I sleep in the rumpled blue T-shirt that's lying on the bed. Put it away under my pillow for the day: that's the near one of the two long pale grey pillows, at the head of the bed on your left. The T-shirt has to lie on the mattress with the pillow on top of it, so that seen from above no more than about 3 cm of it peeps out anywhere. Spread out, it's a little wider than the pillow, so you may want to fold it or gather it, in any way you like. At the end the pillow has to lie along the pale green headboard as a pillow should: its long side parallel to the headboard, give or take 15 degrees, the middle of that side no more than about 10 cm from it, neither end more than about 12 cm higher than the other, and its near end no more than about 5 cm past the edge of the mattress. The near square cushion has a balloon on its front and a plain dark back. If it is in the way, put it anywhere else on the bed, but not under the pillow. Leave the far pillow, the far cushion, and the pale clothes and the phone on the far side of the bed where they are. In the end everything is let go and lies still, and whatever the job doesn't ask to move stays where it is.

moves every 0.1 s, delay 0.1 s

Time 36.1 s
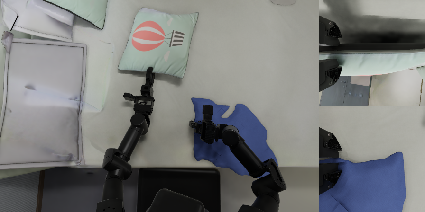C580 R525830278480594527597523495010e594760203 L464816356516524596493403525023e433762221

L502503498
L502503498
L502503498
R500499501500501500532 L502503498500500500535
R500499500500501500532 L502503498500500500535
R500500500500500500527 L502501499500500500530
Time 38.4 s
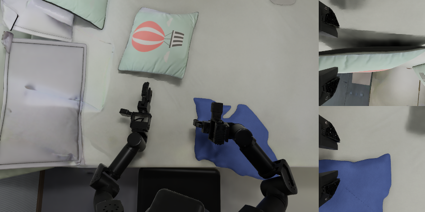C580 R533809277480594528597523494040e603753203 L460812332515524596495403525057e416769197

R529480499504499498500 L483491468500497504500
R515486499 L490496478499498503500e493502478
R517490498502499500500 L489495479500499503500e493501478
R523490495502499500500 L484490474501498504500
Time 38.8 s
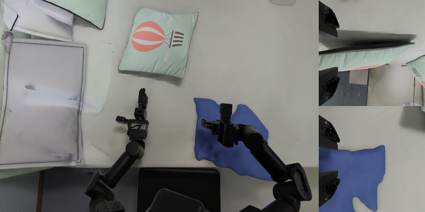C580 R542803277482593532598521495040e612746200 L455808322511524597499403524057e410769188

R532488497503499499500 L480491470500497505500
R518492497 L488495479499498503500
R519492497502499499500 L488494479499498504500
R523490496503499499500 L484490475500497505500
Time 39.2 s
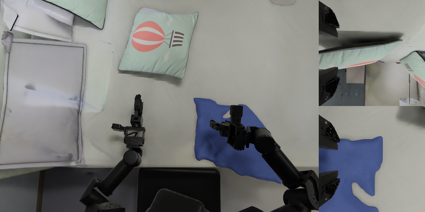C580 R553800276482592535598520497040e619739195 L448804313506524597504403523057e405767180

R531488497504499499500 L481490471501497505500
R518492497 L488495479500498503500
R519493497502500499500 L487495479500498503500
R524491496503499499500 L484491474500498505500
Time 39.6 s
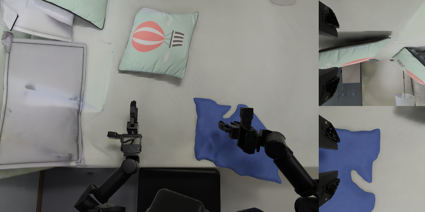C580 R563796275483591538598519499040e625730189 L442800304501522598509403522057e401764173

R533488497503499498500 L480492470500497506500e490490474
R519492497 L488496480500498503500e496494481
R519493498502500499500 L486499479499497502500
R524492496503499500500 L481496474500497504500
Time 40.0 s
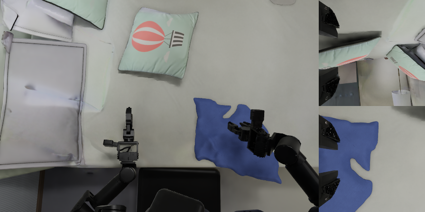C580 R574793273484590541599517500040e629716184 L435797295496521598514403521057e397761165

R532489496503499498500 L479496469500497505500
R519495495 L486499479500498503500
R519497493501499498500 L486500480500497503500e498492483
R524494493502499500500 L481499475501496504500
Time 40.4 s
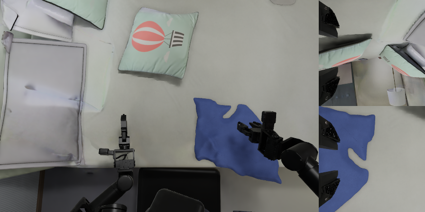C580 R584789273485588544599515502040e631692182 L428795285491520598518404521057e393756159

R534489496503500498500 L478501469500496504500
R521494497 L485502479500498502500
R520494497502500499500 L485502480500498502500
R526491497503499500500 L480501475500496503500
